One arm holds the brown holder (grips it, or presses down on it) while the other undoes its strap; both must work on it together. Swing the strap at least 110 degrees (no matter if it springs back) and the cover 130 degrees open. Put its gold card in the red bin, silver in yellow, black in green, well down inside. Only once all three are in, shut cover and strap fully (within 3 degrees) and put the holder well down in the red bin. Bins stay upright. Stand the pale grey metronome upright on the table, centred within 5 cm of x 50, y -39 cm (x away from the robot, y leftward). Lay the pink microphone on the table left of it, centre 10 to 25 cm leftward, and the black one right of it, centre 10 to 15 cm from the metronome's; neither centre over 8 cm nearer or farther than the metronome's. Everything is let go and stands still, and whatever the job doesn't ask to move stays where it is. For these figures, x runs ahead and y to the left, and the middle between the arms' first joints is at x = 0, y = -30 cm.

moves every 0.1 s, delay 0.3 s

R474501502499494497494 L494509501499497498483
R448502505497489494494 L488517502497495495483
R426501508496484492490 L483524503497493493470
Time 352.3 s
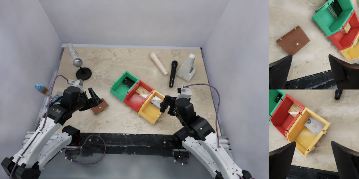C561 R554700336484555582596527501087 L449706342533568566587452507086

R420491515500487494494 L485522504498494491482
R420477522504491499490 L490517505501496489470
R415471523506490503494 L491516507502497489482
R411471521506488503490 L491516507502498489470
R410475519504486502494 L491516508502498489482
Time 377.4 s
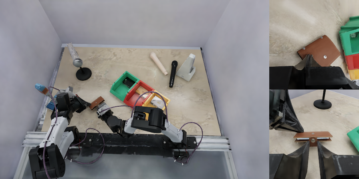C561 R451724342436502577577497564019 L432732351528566570573438529000

R501467503503500510490 L507503488494502496500
R501468503502500510490 L507504488494502496500
R501469502502500509490 L507504489494502496500
R501469502502500509490 L507504489494502496500
R502469502502500509490 L507503489494502496500
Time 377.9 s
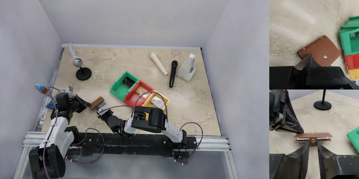C561 R451723342436501577577497564019 L432732351528566570573438529000

R501465503503500510490 L507503489494502496500
R500462504504500510490 L507503489495502496500
R499459505504500511490 L507503489495502496500
R498456506505500512490 L507503489495502496500
R498456506505500512490 L507503489495502496500
R498457506505500512490 L507503489495502496500
R499458506504500512490 L507502489495502496500
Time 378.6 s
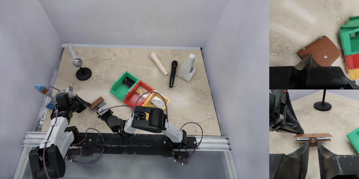C561 R451722342436500577577497564019 L432732351528566570573438529000

R499458506504500512490 L507502489495502496500
R499459506503501512490 L507502490495502496500
R499460506503501512490 L507502490494502496500
R499460506503501512490 L507502490494502496500
R499461506503501512490 L507502490495502496500
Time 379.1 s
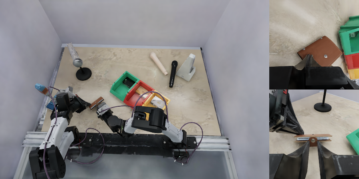C561 R450722342435499576576496565019 L432732350528566570573438529000

R499462506503501511490 L507502490495502496500
R499462506503501511490 L507502491495502496500
R499462506503501511490 L507502491495502496500
R499462506503501511490 L507502491495502496500
R499462506503501511490 L507502491495502496500
R499464506503501511490 L507502491495502496500
R499473504503500508490 L506502491495502497500
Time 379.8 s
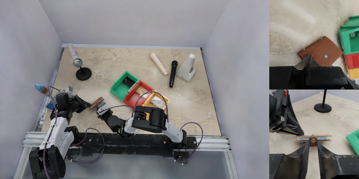C561 R450721342435499576576497565019 L432732350528566569573438529000

R499483503501500507490 L506501493497503497500
R498487502500500506490 L506497497499503497500
R498488501500500506490 L505496499501503498500
R498488501500500506490 L505496500501503498500
R498487501500500506490 L505496500501503498500
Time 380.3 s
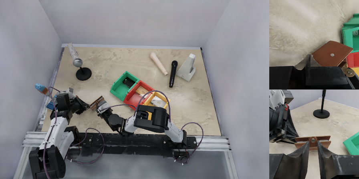C561 R451715343436494577577498564019 L432734348529570566572439533000

R498488502500500506490 L505496500501502498500
R498488502500500506490 L505496500501502498500
R498488501500500506490 L505496500502502498500
R498488501500500506490 L505496501502502498500
R498488502500500506490 L505496501501502498500
R498488501500500506490 L498491498501502497500
R498488501500500506490 L491484496502502498500
R500489500500500506490 L487479493502503497500
R502495498499499504490 L485472496504504498500
R506507493498499500490 L493470498507505498514
R509520488496499495490 L501471497509505499511
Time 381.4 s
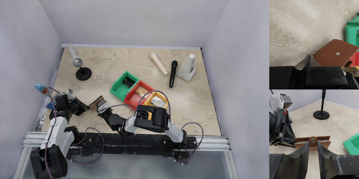C561 R450712344437490577577501564019 L430735344529574561571440539000

R513531485495499492490 L509476493508505498523
R516539482493499490490 L511478492508503498512
R516544481493499490490 L511480492507501498521
R514545480492499490490 L512481492506500497513
R510545483493499490490 L513483491506499496521
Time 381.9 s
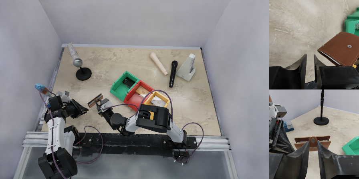C561 R453708343437488577577504564019 L430730338533573559570439537023

R508546487493499490490 L514484491505499496513
R505549492493499489490 L515491493504499496511
R504554494492499487490 L515498496504500496500
R503559495492499486490 L512505500504499497500
R503563497492500484490 L507509504503497499500
